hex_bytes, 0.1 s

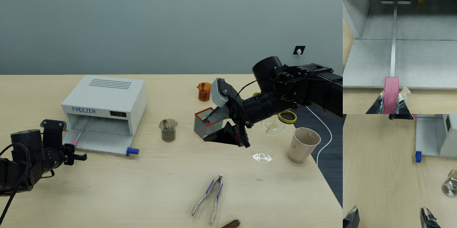R 90 403 416, -83 56 5, 6 0 100, 61. L -310 558 494, 12 52 84, 99 1 -15, 14. Camera 605, 0 65 76, 100 0 0

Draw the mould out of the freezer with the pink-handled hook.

8008008008008008004A68067FA804802809803FFF
